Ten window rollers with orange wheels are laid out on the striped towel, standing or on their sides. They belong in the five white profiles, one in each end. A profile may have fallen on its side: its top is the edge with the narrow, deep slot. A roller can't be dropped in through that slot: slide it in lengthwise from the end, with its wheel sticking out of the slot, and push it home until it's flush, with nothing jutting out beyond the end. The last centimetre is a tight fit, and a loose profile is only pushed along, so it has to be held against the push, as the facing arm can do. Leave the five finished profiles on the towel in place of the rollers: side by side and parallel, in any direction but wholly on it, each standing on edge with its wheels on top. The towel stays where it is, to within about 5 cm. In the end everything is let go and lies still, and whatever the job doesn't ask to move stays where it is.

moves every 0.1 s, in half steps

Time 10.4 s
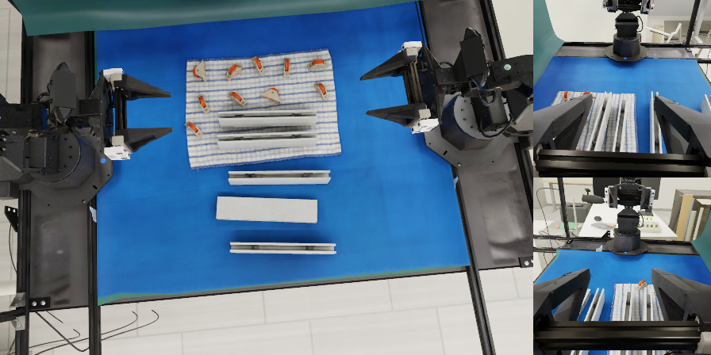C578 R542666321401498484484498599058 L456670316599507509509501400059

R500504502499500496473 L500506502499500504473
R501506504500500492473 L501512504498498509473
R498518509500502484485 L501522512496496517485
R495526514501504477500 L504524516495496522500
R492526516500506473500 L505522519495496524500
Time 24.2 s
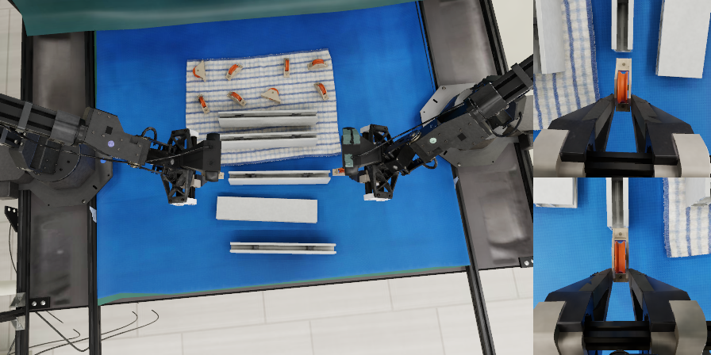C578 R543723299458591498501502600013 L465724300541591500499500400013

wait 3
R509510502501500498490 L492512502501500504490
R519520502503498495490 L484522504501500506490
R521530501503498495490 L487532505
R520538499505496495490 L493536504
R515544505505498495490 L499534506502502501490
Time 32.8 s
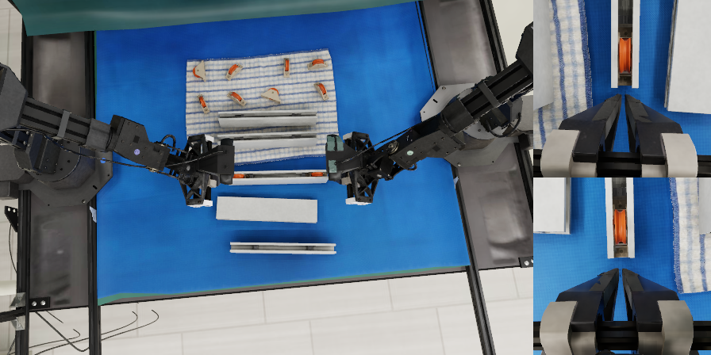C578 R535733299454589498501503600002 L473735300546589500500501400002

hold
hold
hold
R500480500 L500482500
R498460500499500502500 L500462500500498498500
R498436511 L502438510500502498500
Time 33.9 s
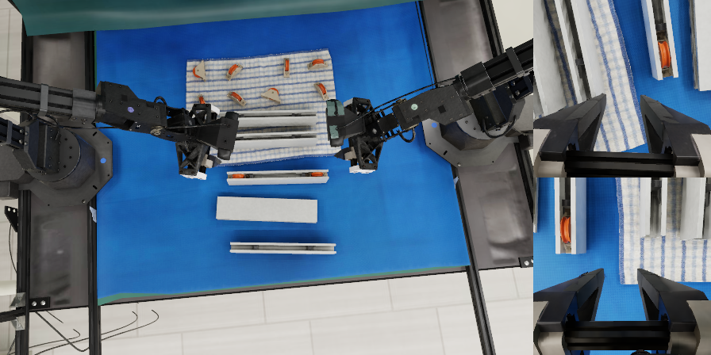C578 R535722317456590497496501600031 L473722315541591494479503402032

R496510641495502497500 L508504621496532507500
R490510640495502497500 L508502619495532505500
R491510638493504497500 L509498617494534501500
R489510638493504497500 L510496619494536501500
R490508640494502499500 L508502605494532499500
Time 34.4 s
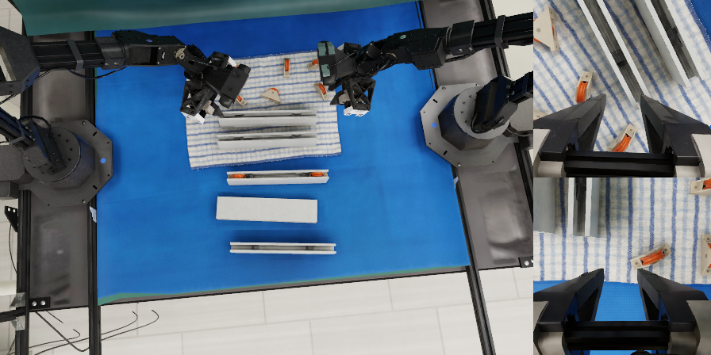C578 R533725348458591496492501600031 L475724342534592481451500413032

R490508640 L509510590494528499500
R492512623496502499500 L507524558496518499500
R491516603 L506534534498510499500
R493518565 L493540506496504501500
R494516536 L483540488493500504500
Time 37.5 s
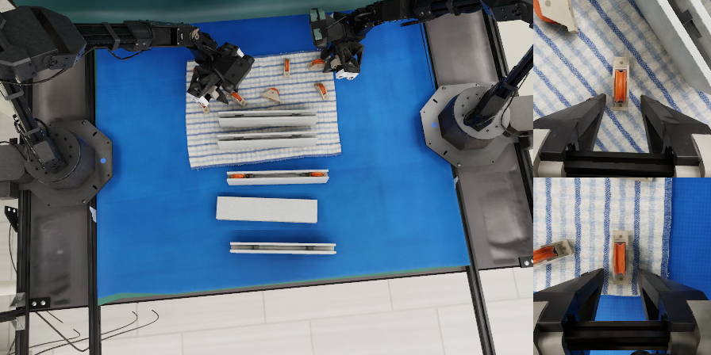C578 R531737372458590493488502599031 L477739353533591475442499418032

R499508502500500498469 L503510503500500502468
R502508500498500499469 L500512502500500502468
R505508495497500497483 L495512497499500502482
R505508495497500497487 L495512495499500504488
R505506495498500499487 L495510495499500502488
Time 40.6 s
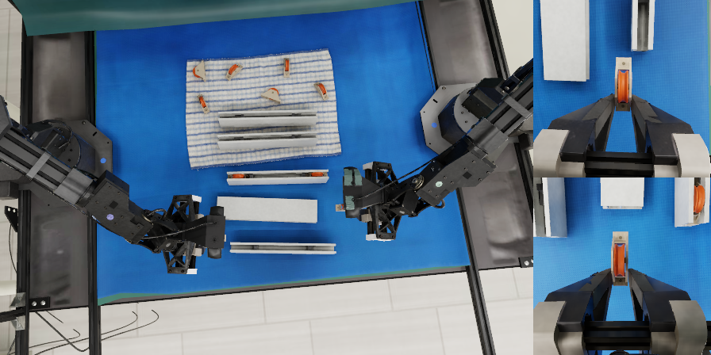C578 R544720276459591498503504600013 L467723264540592498497500400013

R516508383 L495520452
R511512409502498501490 L504512483501502498490
R509514426 L510506500501500498490
R508512449 L509504502
R511508460 L506504501
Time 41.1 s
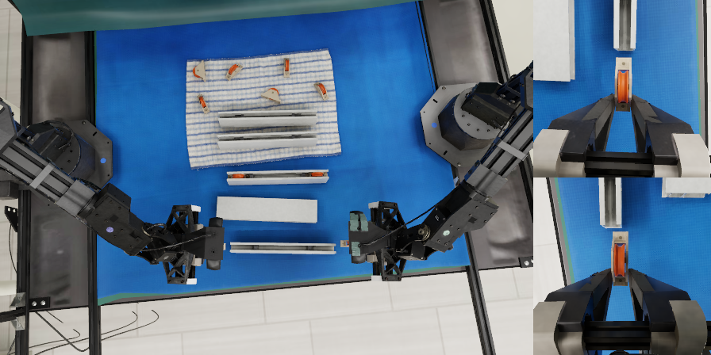C578 R546723259460592498503503600013 L467725261540592499497500400013

R503504479503500503490 L504504501
R492500492501500504490 L504504499
R491498498 L504504499
R495498497 L504504499
R496498499 L504504499
R496498499 L504504499
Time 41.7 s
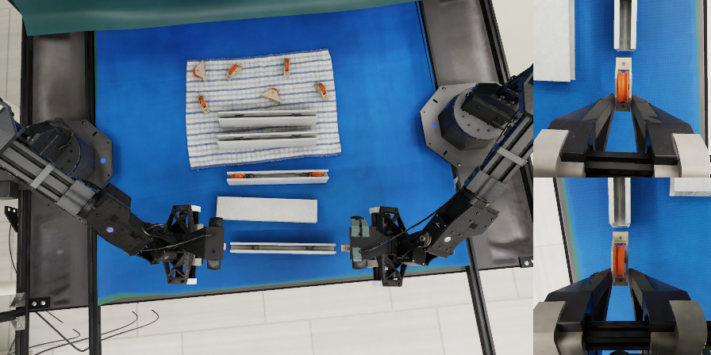C578 R546723258459591499504503600013 L467725261540591499497500400013

R496498499 L504504499
R496498499 L504502499
R496498499
hold
hold
hold
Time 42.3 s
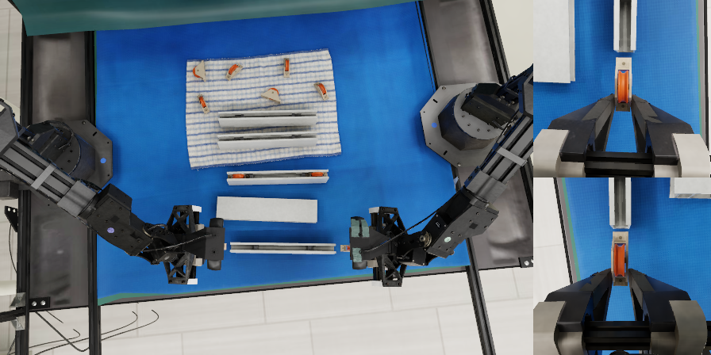C578 R545723258459591499503503600013 L467725261541591499497501400013

hold
hold
hold
hold
R506512507501500498490 L493512506
R510522514503500497490 L486522510501500504490
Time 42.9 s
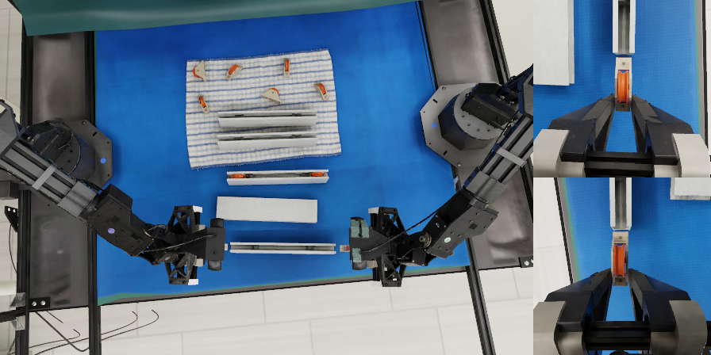C578 R545724257458591499503503600013 L468726261541591499497500400013

R511532514 L484530512
R510538514501500498490 L488532511501502504490
R505538511 L494532508
R502536510 L498530509
R493524504500500498490 L507520503498500500490
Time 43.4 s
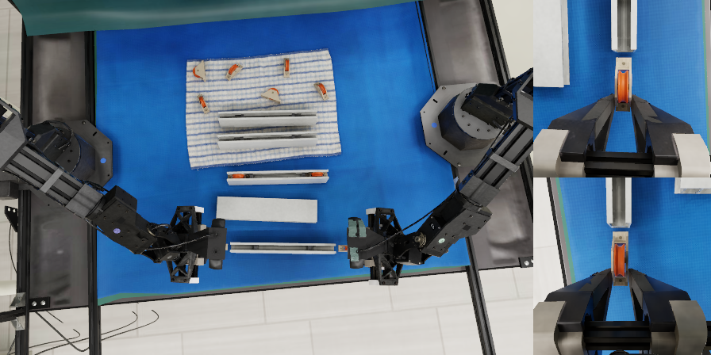C578 R545729258459591498503504600013 L468731261541591498495500400013

R487514497496500499490 L514510499498500499490
R489508498 L512504499
R492504500 L510500498
L504502499
hold
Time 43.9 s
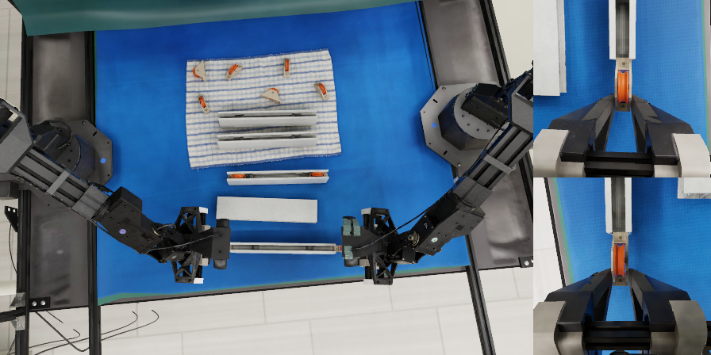C578 R543731258459591497504505600013 L469732261541591497496499400013

hold
hold
hold
R498502500 L503500503
R496504501 L506500501
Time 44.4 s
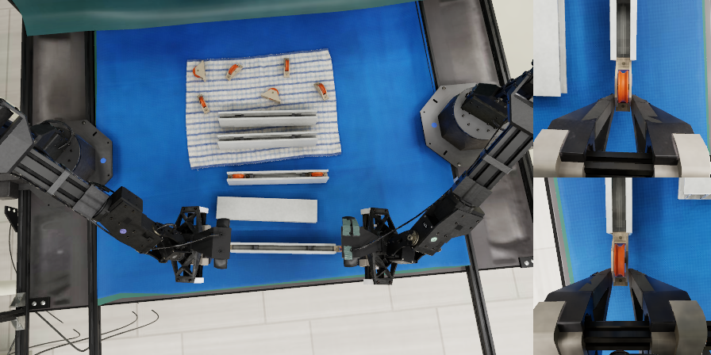C578 R543731258459591496503505600013 L470732261541591497496499400013

R490504500 L509504502500498500490
R486504501 L513506501
R478504501 L518504500
R475504500 L523502501502498500490
R473502500 L525500500
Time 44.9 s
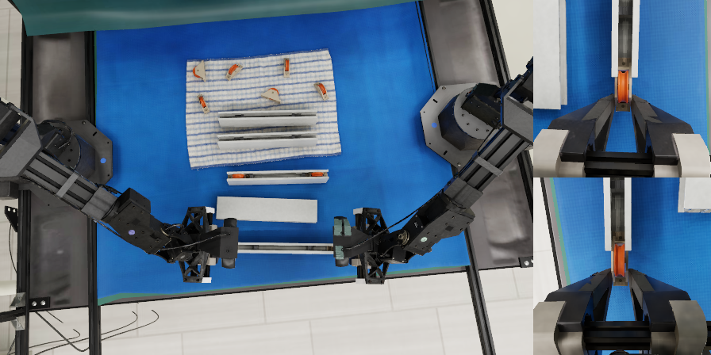C578 R539732258459591497503505600013 L474733261542591498497499400013

R471502501 L527500500
R479500499 L523500501
R484500500 L515500501
R492500500 L506500499
L503498497
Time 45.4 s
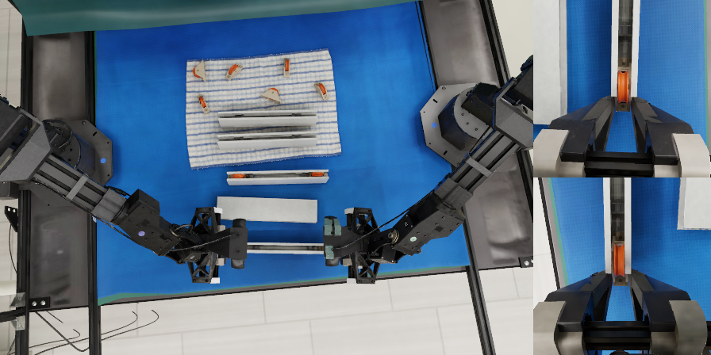C578 R535732258459591496503505600013 L477733261542591498498499400013

hold
hold
hold
hold
R500500500500498502514 L500498498498502500514
R500500500500498502508 L500498498498502500509
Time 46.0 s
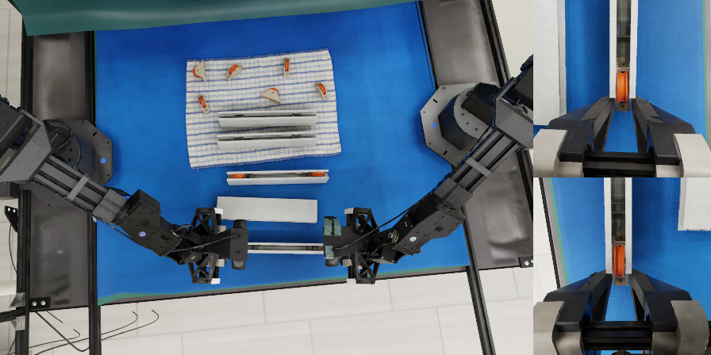C578 R535732258459591496503505600018 L477733261541591498497499400019

R502500500500500500505 L502498500498500500506
hold
hold
hold
R509496502502498500500 L492494502
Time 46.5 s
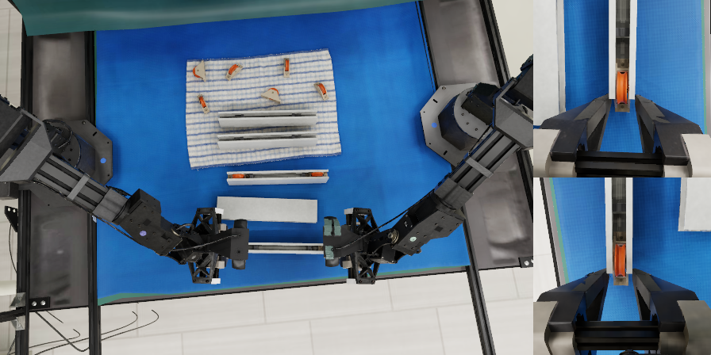C578 R535732258459591496503505600021 L477733260541591498497499400022

R517492504 L484492502500502498500
R528494504503498503500 L473492500501502494500
R536492506504500507500 L463494500502500491500
R539492501502498510500 L462498497502500491500
R537494500502498510500 L462500495503504493500
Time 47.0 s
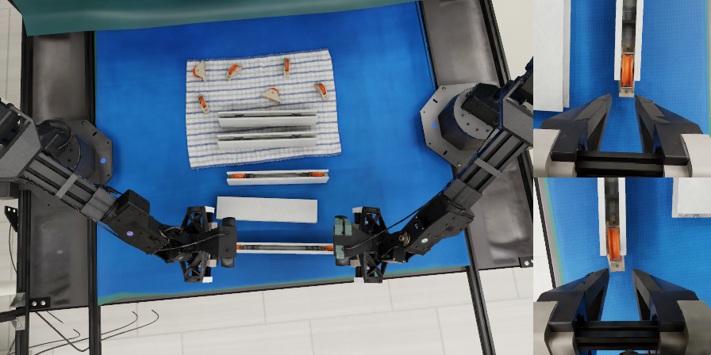C578 R539732259456590499504503600021 L473733261545589499499500400022

R527508500503496505484 L474514502503502497484
R519520502504496501484 L483524508504500501484
R501512498500498500494 L500518500502500501494
R488504495498500500500 L511510495500502500500
R481500496 L519504493
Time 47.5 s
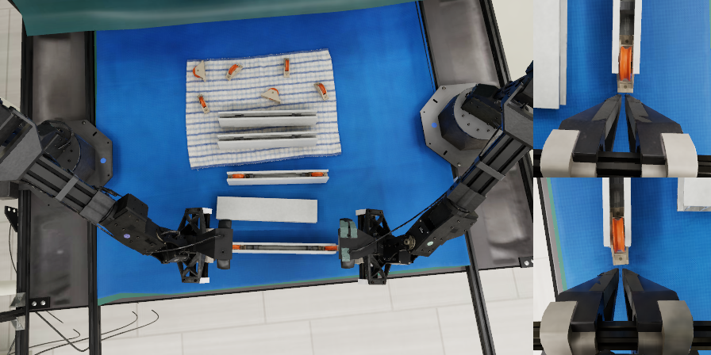C578 R540734258454589499503503600002 L473735261546589500498501400002

R475500498 L524500498500500500500
R473500500 L525502502
R473500500 L525502502
R475500500 L525502500
R471498501 L530500503
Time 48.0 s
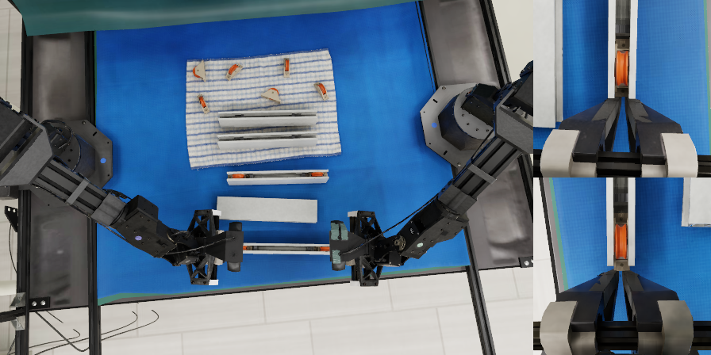C578 R536734257455589498502503600002 L478735260545589500497501400002

R472496504 L524500507
R479494505 L518498506
R488490509 L509490504
R495484514501500504500 L503484503497500497500
R507484513 L491486504
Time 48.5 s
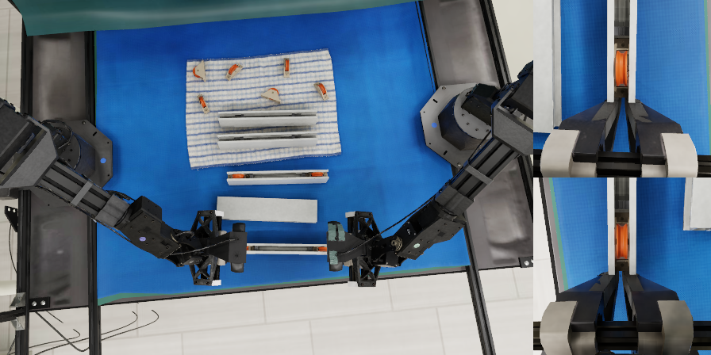C578 R535734257455589499502503600002 L478736260544590500497501400002

R517486512 L479486505
R531486509 L466488504
R541488507500498500500 L459492499500502498500
R522496497 L479500497
R500502490498500500500 L501504496500500500500
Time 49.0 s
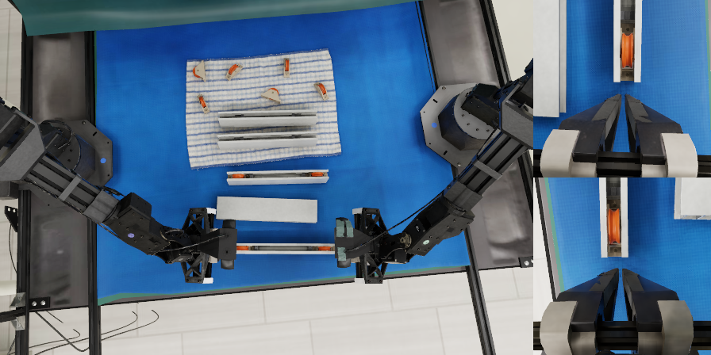C578 R538733259454589499502502600002 L475734261546589499497500400002

R495502495 L506506501
R497502495 L502506500
hold
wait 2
R504484509 L500482500
R506466517500502502500 L502458500499498496500
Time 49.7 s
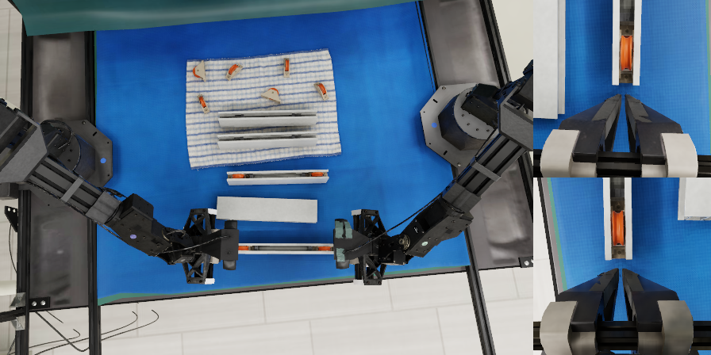C578 R538733258454589499503503600002 L475734261545589500498501400002

R507446529 L508438506
R507432539501502506500 L513422511
R505446565500502508540 L531432534498502500540
R504464585501502512540 L544444555499502502540
R504494594501502512534 L562474580497500505540
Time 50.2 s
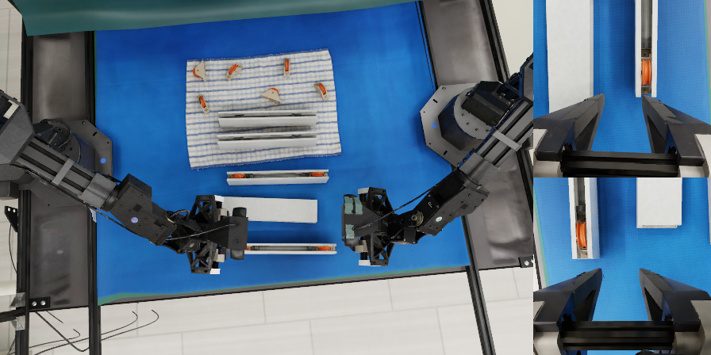C578 R538723269449586500505503600039 L481723268544590499495502400042

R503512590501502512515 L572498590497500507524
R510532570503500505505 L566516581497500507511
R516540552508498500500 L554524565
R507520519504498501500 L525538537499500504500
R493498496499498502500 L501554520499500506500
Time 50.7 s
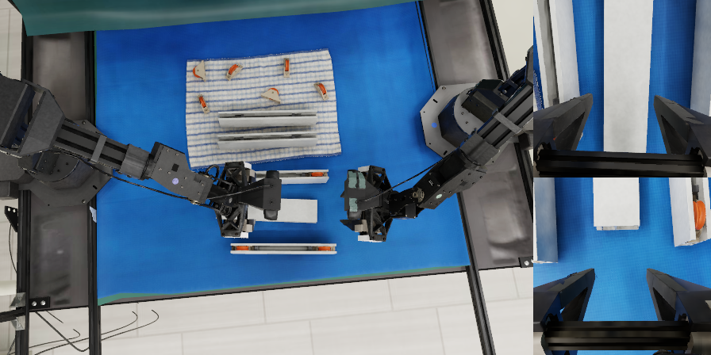C578 R538726280445584501506503600049 L492728283540592499495501400059

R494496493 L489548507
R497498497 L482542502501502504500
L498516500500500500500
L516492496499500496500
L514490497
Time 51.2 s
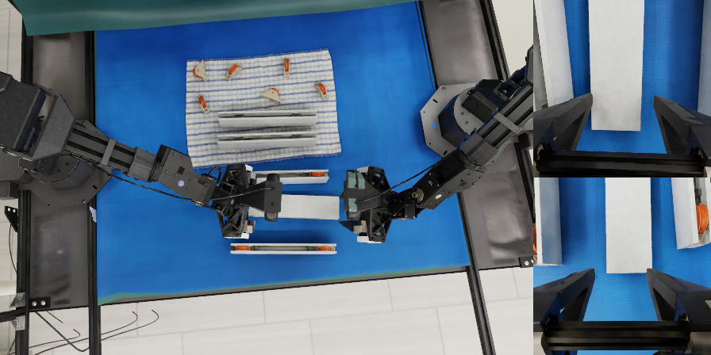C578 R538726279445583500506504600049 L492732283540592498494501400059

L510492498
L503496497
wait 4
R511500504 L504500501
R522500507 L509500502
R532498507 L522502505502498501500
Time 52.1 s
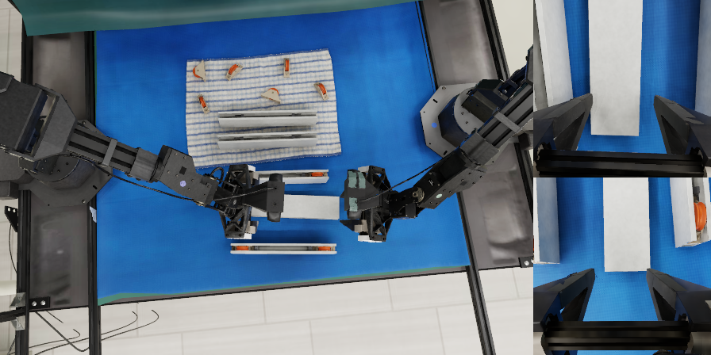C578 R539726280445583501506503600049 L494731283540592498495501400059

R542498504502498500500 L532502507
R547498499 L541502507
R549500501 L547500507504500499500
R548500503 L543504508
R546500504 L539506507
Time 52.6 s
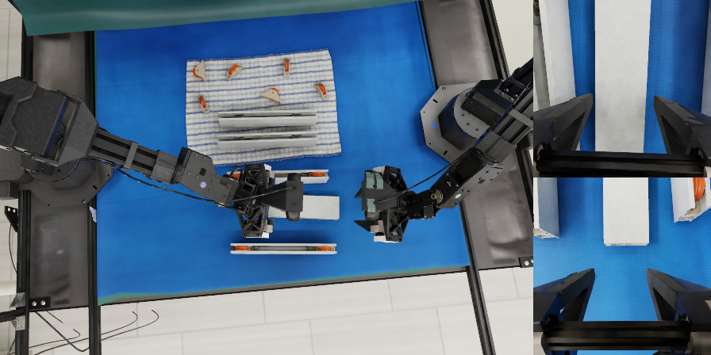C578 R547726279445584501506503600049 L503733284540592501496503400059

R542500504 L526514504
R539500507502496501500 L517520502
R517500502500498502500 L500530502502500500500
R499502494498500500500 L489538505503500503500
R495502497 L483538506
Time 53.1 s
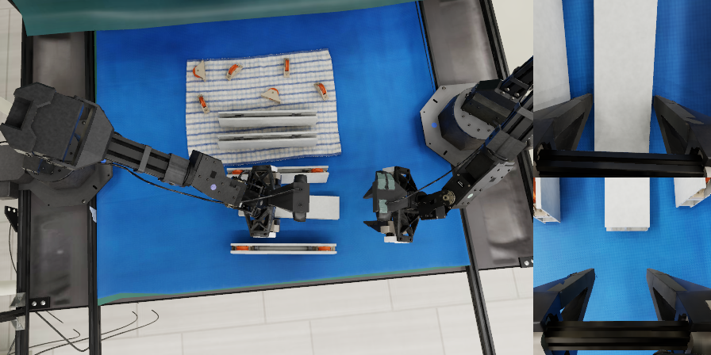C578 R551726279445583500504503600049 L505738285539592502496504400059

R497502497 L479532505
L496508501500500500500
L508498498500502498500
L506498499500502500478
L501500498500502500478
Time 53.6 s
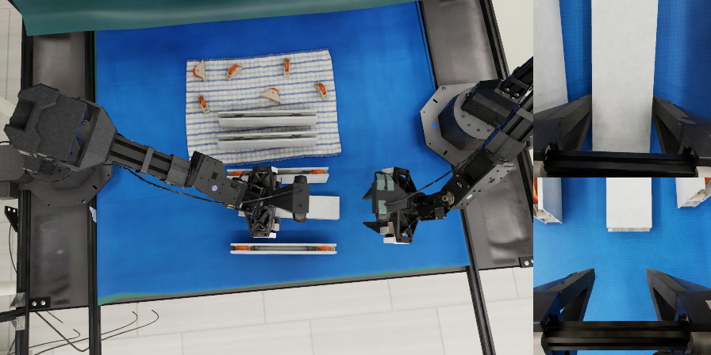C578 R551726279445583500504503600049 L506739285540592501496503400051

L500498498500500500486
L498500500500500500486
L500500500500500500486
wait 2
R498492500 L502480500500500498490
R496486501499502502500 L502464500499500496490
R498478500 L504446499
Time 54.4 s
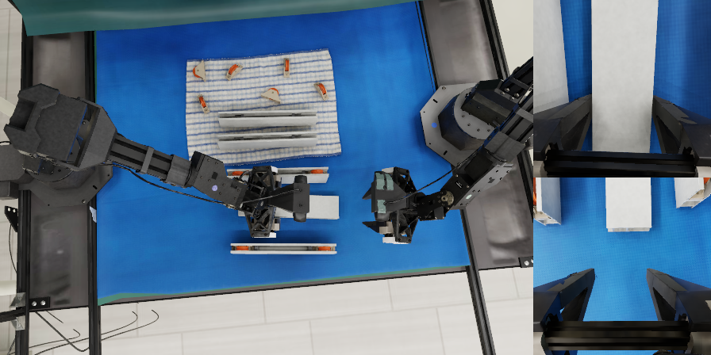C578 R550725279445583500506503600049 L505739285539592502497504400051

R500470500 L504430499499500494490
R500462498 L508408498498502492490
R501458498 L509394496498502492490
R500464510496498499500 L504398499502502491490
R498472525493496496500 L500404502506502492490
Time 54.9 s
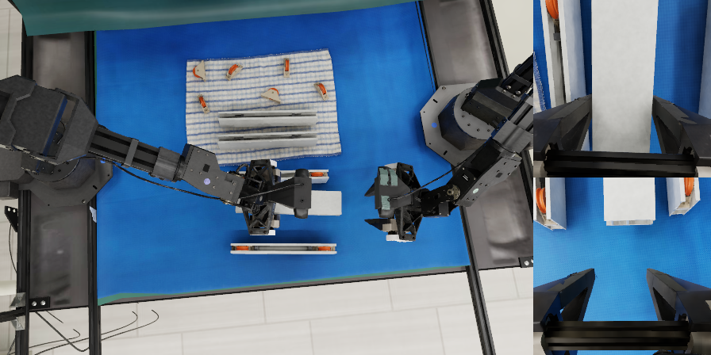C578 R550719280445583499505504600049 L505725286539592503497505400051

R482476545482496494500 L486434520518502496490
R470478563473496492500 L475458533527500500490
R458478574463496490500 L473468541534498498490
R459482571461496491500 L472474548539498499490
R469486551468502495500 L482474527526500498490
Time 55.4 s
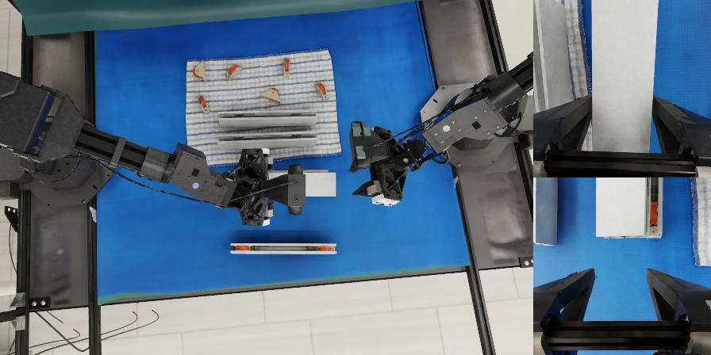C578 R541714294451585480499523597049 L501720295537590524500526403051

R470484540470502493500 L483474531526500498490
R477486524476498495500 L488476517518502496490
R456476539466500494500 L486476528524500496490
R443468553459498493500 L480486538533498499490
R433464571453500491500 L474496547540498503490
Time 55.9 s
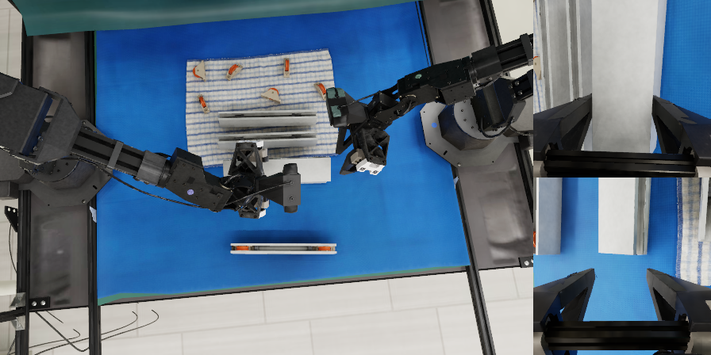C578 R534711305457581461495542591049 L498718303536583542502544410051

R433464575451500491500 L473492552542500503490
R434462571451498493500 L475490551542500503490
R435466565455496494500 L477490549540498503490
R434466559460494495500 L478490546538498503490
R426476534469492497500 L483490533529500501490
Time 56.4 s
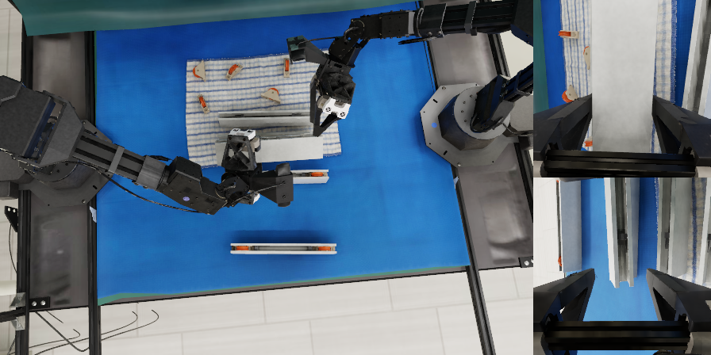C578 R519706322464568436498568574049 L494716314534569564504567425051

R420484511477492499500 L486492520521500501490
R415492489488494503500 L490496509513502501490
R413494479495498505500 L492498502508502500490
R433494469497496505500 L491502498504502501490
R451490464497494505500 L489504496505502503490
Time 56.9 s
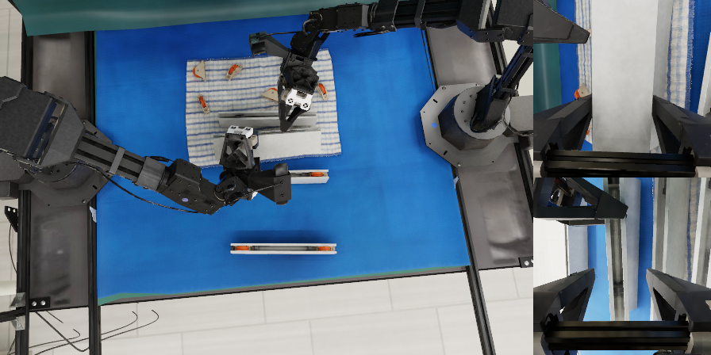C578 R503707322466565432498572569049 L493715316533566568504571430051

R471488482497498505500 L501496498502502500490
R485486497497502505500 L512486497501500494490
R492484500497502505500 L512486497
R493482496497502507500 L510488498
R493484496497502505500 L506492499
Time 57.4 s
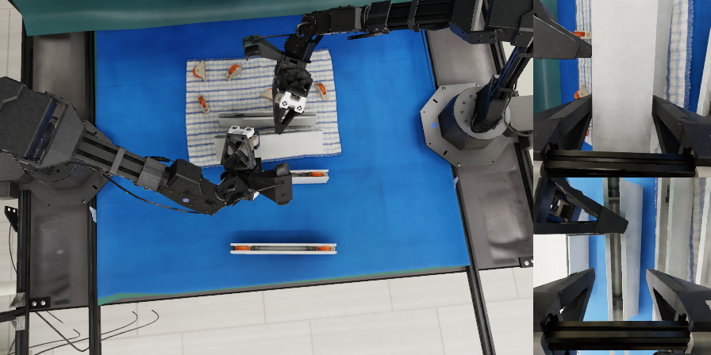C578 R501707322466565432498572569049 L494715316534565567505570429051

R495486497 L504492499
R495484495 L502492500
R495484495 L502492500
R495484495 L502492500
R495484495 L502492500
R495484495 L502492500
R495486497 L502494500
R497488497 L502494500
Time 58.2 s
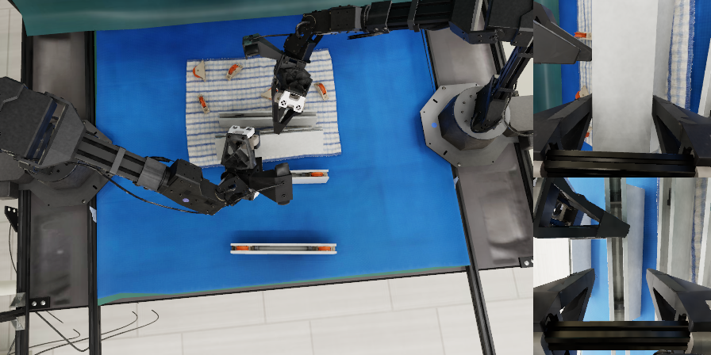C578 R501706321465564431498573568049 L494714316534565568505571430051

R498490499 L500496500
R500490498 L500496500
R500490498 L500496500
R500490498
R500490498
R500490498
R500490498 L501496498
R500492498
R500494500
hold
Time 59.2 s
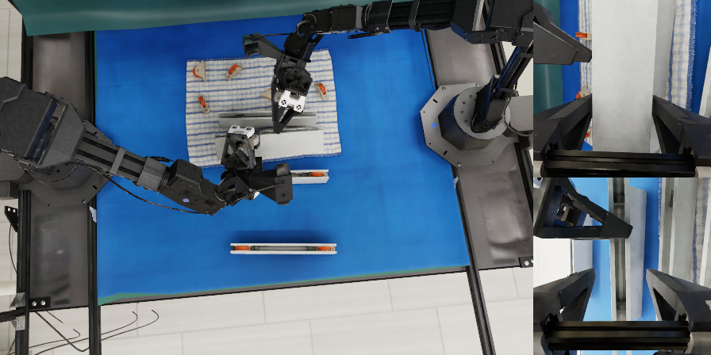C578 R501705321465563431497573568049 L494714316535564568506571430051

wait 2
R506510490500498498500
R514520482499498496500
R515530476
R514536470
R512538464
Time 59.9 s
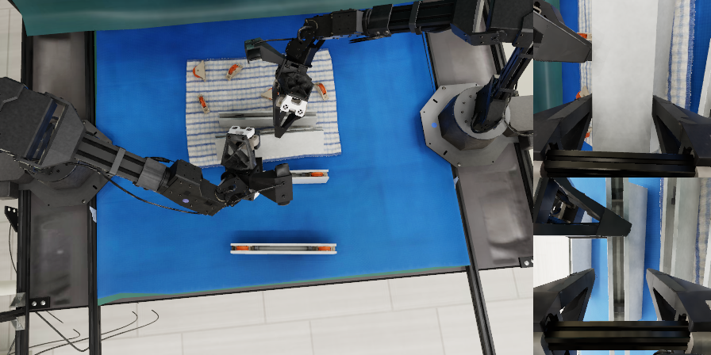C578 R501707319464563431497573568049 L494714316535564568506571430051

R514540464
R516540465498496492500
R521542468498496490500
R507528486501498494500
R491510504502502500500
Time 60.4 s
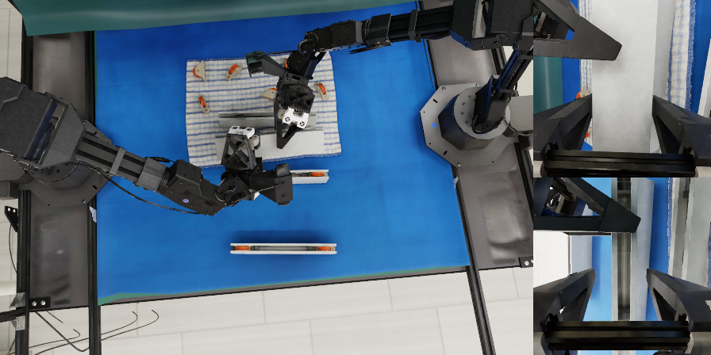C578 R502710315465563431496573568049 L494714316535564568506571430051

R492510508500502500460
R495512503500502498460
R499516502499500496464
R500514500499500496479
R500512500499500496479
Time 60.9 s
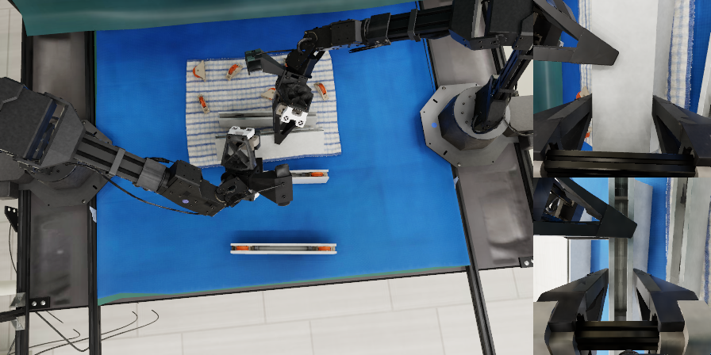C578 R501710315464563431495572569021 L494714315535564568506571430051

R500514500499500496480
R500514500
R500514500
R500514500
R500514500
R500512500
R502510500
R502508500
